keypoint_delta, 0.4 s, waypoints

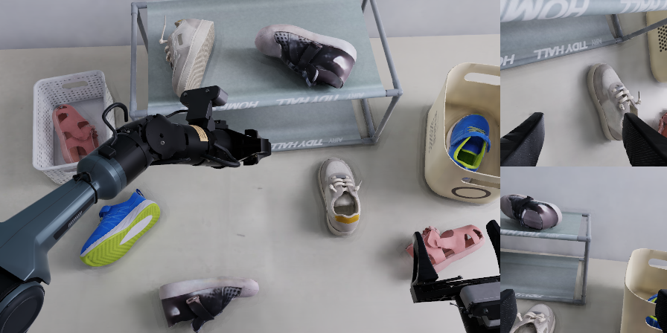R 288 613 178, -11 8 99, 99 -7 12, 100. L -4 676 351, 59 73 34, 81 -54 -23, 60. Camera 855, 0 90 43, 100 0 0

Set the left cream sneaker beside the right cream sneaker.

R500500500 L427389528443539553411482556
